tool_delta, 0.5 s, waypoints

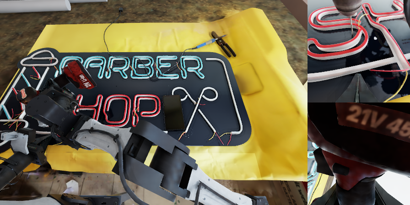R -350 397 300, -50 8 86, -32 -94 -9, 39. L -416 541 155, 20 51 83, 98 -1 -22, 0. Camera 558, -1 87 50, 100 1 0

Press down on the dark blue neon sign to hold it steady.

R488528497496499509461 L513502488498500499500
